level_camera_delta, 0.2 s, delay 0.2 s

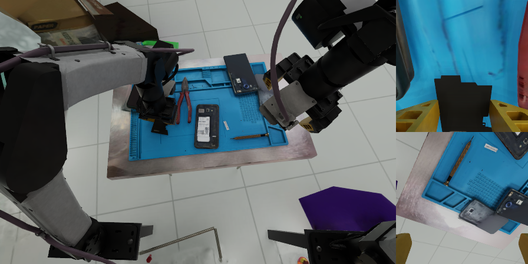R 193 375 229, -10 98 16, -62 -19 76, 93. L -112 546 279, 0 100 -1, 98 0 -19, 41. Camera 566, 0 92 40, 100 0 0

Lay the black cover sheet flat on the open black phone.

R500500500500500500501 L501475504507499498494
